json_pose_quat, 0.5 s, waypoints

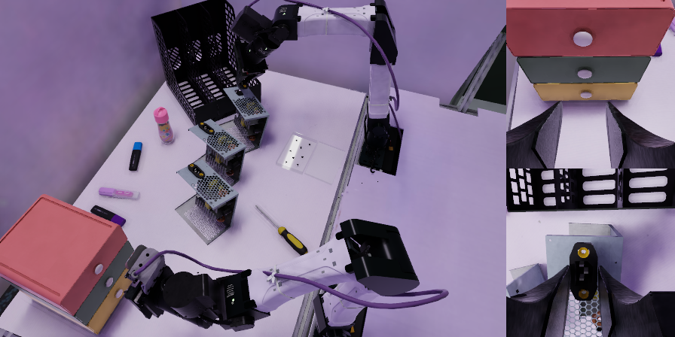R 437 -248 191, 59 -23 -78, -64 -72 -27, 24. L 404 421 201, 98 -7 -18, -7 -100 0, 38. Camera 84 595 942, 21 -57 -80, -94 -35 0
{"right": {"position": [0.437, -0.248, 0.191], "rotation": [0.012, -0.866, 0.373, -0.333], "gripper": 0.024}, "left": {"position": [0.404, 0.421, 0.201], "rotation": [0.024, 0.768, -0.027, 0.640], "gripper": 0.038}}

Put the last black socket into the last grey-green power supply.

{"right": {"position": [0.439, -0.242, 0.183], "rotation": [0.010, -0.872, 0.365, -0.325], "gripper": 0.018}, "left": {"position": [0.404, 0.421, 0.202]}}
